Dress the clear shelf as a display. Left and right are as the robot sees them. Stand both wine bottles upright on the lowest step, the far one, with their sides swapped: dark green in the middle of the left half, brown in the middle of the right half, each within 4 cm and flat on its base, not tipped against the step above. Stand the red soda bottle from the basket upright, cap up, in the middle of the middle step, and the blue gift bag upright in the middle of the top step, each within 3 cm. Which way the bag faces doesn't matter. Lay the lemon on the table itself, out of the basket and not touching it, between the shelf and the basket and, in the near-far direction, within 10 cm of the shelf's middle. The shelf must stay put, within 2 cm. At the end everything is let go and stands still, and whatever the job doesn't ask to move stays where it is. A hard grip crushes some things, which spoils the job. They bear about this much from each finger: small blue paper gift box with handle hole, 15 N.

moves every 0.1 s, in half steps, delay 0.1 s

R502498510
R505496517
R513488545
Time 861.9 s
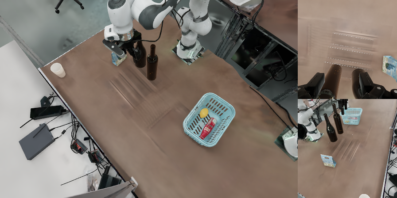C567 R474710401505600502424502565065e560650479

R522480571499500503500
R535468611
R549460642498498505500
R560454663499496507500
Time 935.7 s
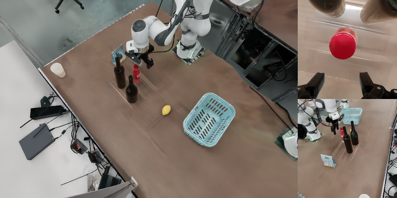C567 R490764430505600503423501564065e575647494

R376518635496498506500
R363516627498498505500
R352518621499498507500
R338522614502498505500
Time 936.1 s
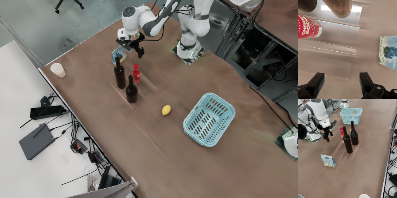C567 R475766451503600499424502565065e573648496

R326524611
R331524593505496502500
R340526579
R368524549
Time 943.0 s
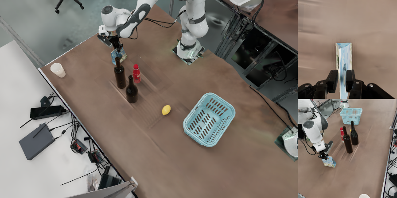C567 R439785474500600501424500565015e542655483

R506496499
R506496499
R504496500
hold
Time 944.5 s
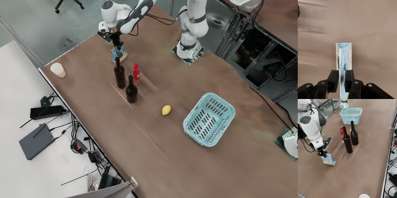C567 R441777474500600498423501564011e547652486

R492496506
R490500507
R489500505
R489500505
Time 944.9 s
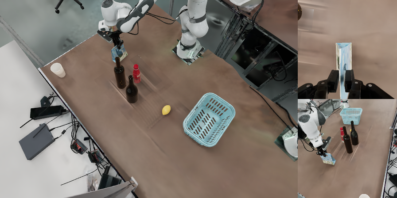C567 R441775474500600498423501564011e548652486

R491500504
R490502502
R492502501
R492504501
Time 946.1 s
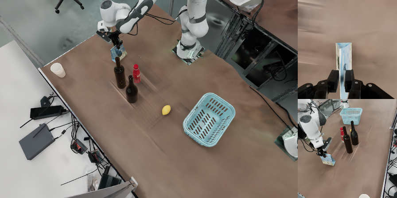C567 R440776475500600501424500565011e547653486

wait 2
R505488498498496501500
R508476494
R520446487498486501500
R533416481497480499500
R554376470497466499500
R571346463496456500500
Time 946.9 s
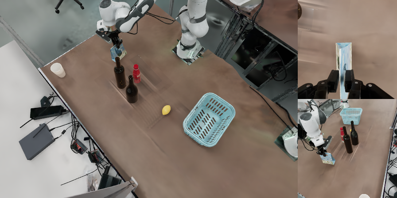C567 R441771473501600502421500561011e550652486

R588332453495446502500
R601332447495438502500
R618348440495428502500
R626366434496420502500
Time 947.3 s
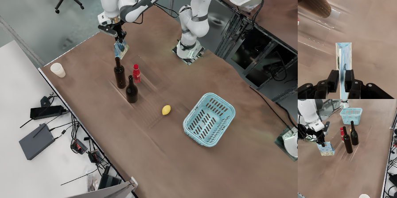C567 R450748466502600501408501540011e563648493

R638400427497408503500
R647430421497400503500
R651468412497398503500
R653494405499398503500
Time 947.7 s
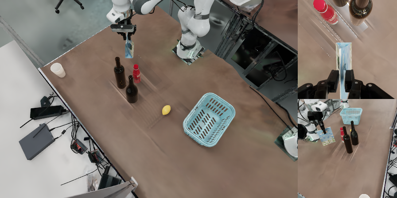C567 R465732456502600500400501503011e576648499

R635514395499406503500
R621526386499416503500
R590530397499434503500
R567532408496448502500e498502510
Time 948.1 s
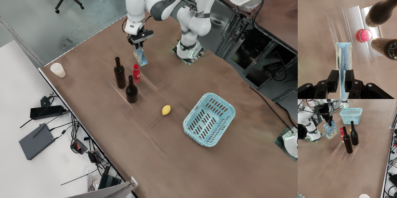C567 R485731439502600501409502458011e583649505

R542544431495464502500e493500505
R527556451494474501500
R512562473494484501500
R505564487496490500500
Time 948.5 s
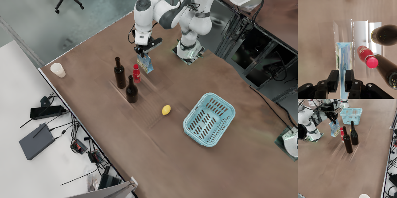C567 R493737427500600502420501440011e582649506

R501554493496492500500
R501544493496492500500
R501532493496494500500
R501524493496494500500
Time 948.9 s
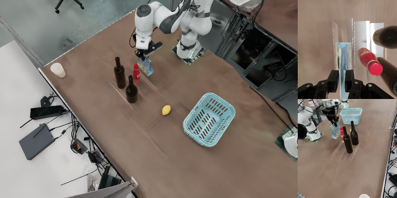C567 R493743427500600502421501439011e581649505

R499518494496494500500
R499514494496494500500
R499512494496494500500
R501510493496494500500
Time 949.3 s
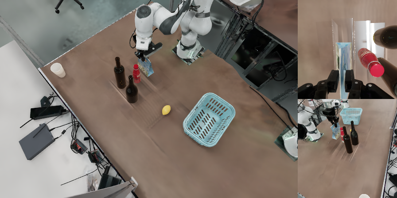C567 R493745427500600502421501439011e581649504

R501510493496494500500
R502510495
R503506497
R503502497
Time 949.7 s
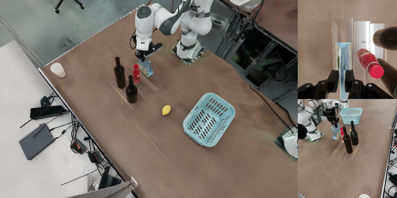C567 R493746426499600501422500437011e581649505

R505500496
R503498497
hold
hold
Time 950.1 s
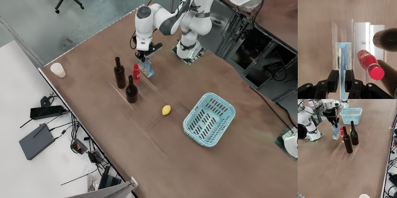C567 R494747426500600500423500437011e581649505

hold
hold
hold
R500498500500500500540
R500498500500500500540
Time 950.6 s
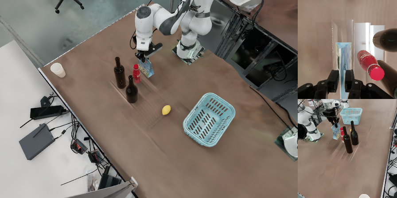C567 R494747426500600500423500437012e581649505

R500498500500500500540
R498498501500500500540
R498498501500500500535
R498498501500500500526
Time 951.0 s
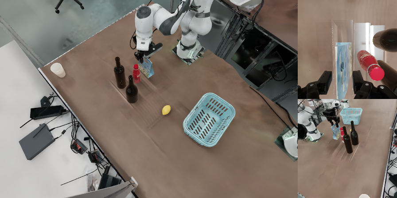C567 R494747426500600500423500437044e581649505

R500498500500500500516
R500498500500500500507
hold
hold
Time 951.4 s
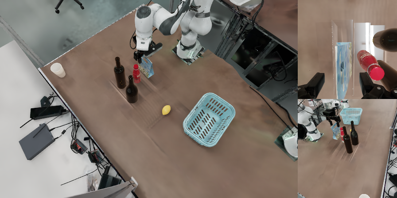C567 R493747426500600499422500437065e581649505

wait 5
R501488502
R501478502
R501446502
R503418503
R506390504
R508370503
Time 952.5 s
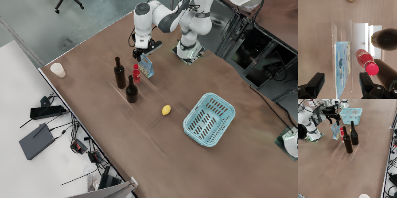C567 R492742425500600500422500437065e581649505

R511368504
R511372504
R511404504
R509432505
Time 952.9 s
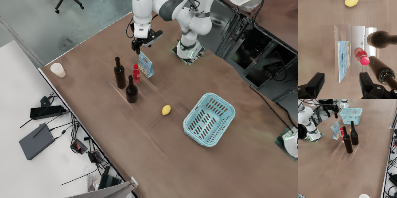C567 R492721425500600499423500437065e582649506

R508464503
R508486503
R508496503
R508500503
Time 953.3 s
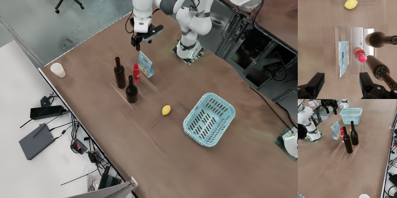C567 R493715425500600499423499437065e583649506

R508500503
R508500503
R505500502
R503498503
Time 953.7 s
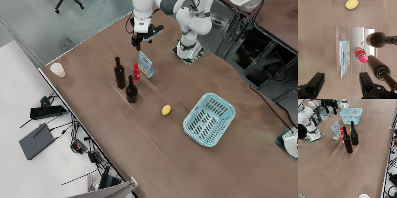C567 R493715426500600499423500437065e583649506

hold
hold
hold
hold
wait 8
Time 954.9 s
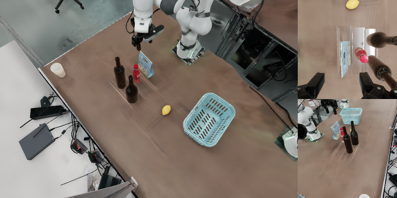C567 R494714426501600499423500437065e583649506

hold
hold
hold
hold
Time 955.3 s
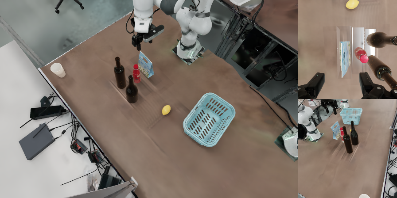C567 R494714426501600499422500437065e583649506

done
